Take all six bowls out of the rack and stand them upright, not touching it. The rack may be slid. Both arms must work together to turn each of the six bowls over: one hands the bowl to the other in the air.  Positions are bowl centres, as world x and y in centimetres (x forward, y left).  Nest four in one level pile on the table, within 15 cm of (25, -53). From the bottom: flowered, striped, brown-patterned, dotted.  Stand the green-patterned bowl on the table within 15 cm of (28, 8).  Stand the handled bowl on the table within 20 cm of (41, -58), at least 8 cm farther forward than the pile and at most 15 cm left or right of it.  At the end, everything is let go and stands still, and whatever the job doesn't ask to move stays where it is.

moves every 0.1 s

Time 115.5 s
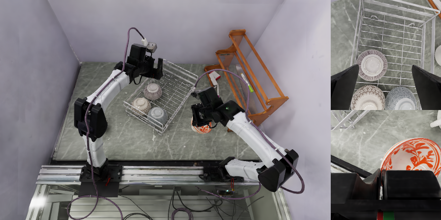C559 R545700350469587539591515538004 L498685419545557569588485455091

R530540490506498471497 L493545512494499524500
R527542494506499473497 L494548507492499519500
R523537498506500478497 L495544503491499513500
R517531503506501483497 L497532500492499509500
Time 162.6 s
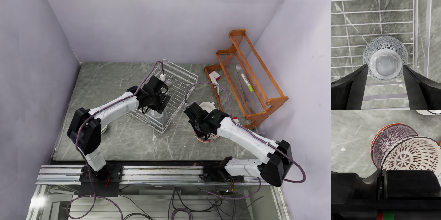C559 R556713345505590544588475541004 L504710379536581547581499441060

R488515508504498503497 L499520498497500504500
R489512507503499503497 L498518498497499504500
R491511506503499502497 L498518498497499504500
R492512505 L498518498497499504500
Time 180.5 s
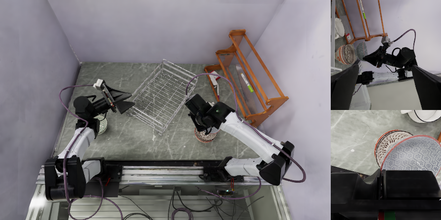C559 R553700347500589546589480540003 L474670365584491553499401484091

R510498498501501496498
R508499497500500497498
R506500497
R505501497
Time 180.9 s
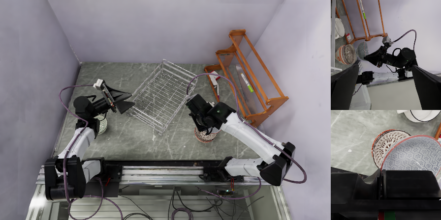C559 R554700348501588547589478539003 L474670365584491553499401484091

R505501497
R505501497
R504501497
R504501497
R504501498
R504501498
R503501498
R503501498
R503501498
R503503499
R502506499499500497498
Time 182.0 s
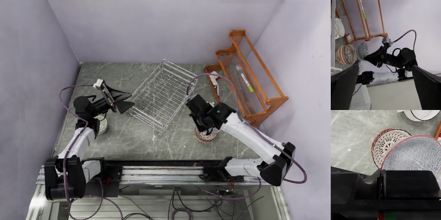C559 R555700347502589546589478539003 L474670365584491553499401484091

R500516499499500495498
R497524500499499494498
R495531501498499494498
R494531504499500496498
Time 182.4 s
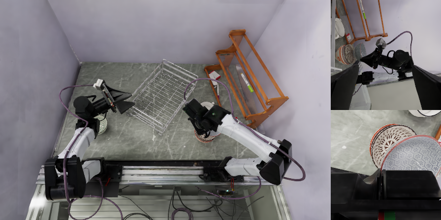C559 R556706346506589544587473541003 L474670365584491553499401484091

R493526506
R493518506502501500498
R493514506
R493513505
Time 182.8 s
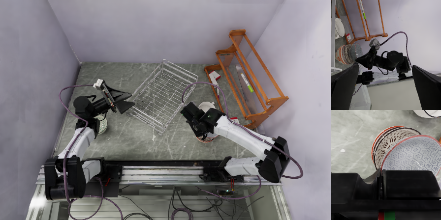C559 R555713346508589544587472542003 L474670365584491553499401484091

R495513504
R496513503
R496513503
R496510503
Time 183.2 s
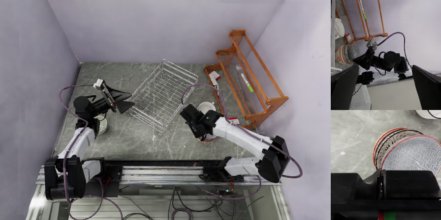C559 R555715346508589544587472541003 L474670365584491553499401484091

R496510503
R497509503
R497508502
R498506502
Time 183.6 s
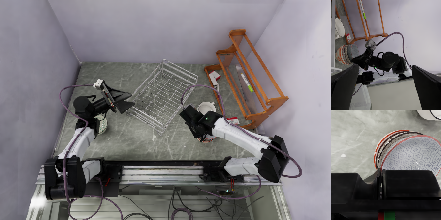C559 R554717347507589545587472541003 L474670365584491553499401484091

R498505502
R498504501
R499504501
R499504501
R499504501
R499504501
R499504501
R499504501
R499503501
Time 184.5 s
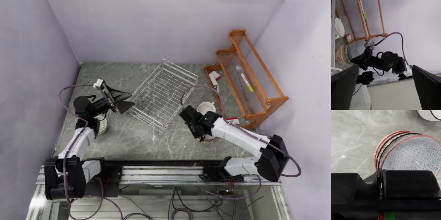C559 R554718347508589545587472541003 L474670365584491553499401484091

R499502500
hold
hold
hold
R500500499499500499514
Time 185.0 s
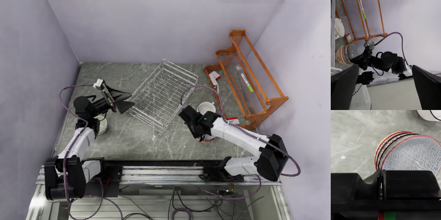C559 R554718347508589545587471540003 L474670365584491553499401484091

R500500500499500499514
R500500500499500500512
R498501498
R498501498
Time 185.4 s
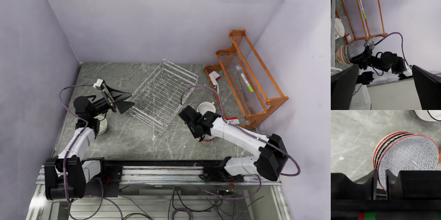C559 R554718348509588546587470540015 L474670365584491553499401484091

R498501498
R498501498
R498498498
R498495498
R498483498
R498471497
R499454496498499501512
R502444494498499501512
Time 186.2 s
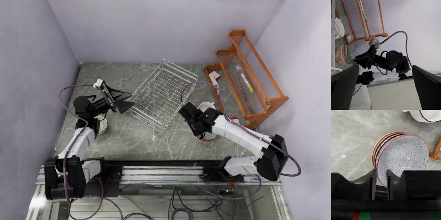C559 R553710349508588547587471540023 L474670365584491553499401484091

R507445490498499500525
R512450486497499499517
R513464484496499498518
R512473485496499498507
